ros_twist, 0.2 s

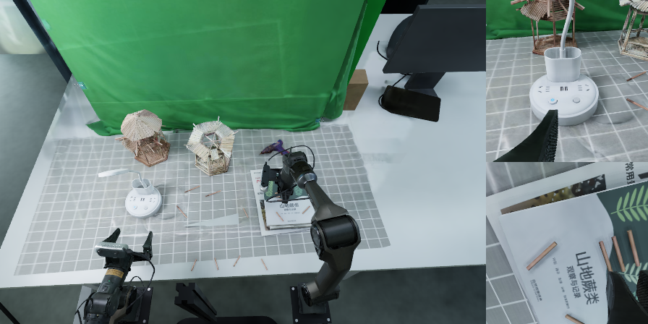R 338 -224 110, 5 1 -100, 98 -17 5, 15. L 176 277 140, 95 -10 -28, -11 -99 -1, 100. Camera -111 -49 1025, 54 -3 -84, -2 -100 2

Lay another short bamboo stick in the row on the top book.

right_twist: {linear: {x: -0.169, y: -0.013, z: 0.006}, angular: {x: 0.04, y: 0.10, z: -1.49}}
right_gripper: {position: 0.020}
left_twist: {linear: {x: 0.000, y: 0.000, z: 0.000}, angular: {x: 0.00, y: 0.00, z: 0.00}}
left_gripper: {position: 0.100}
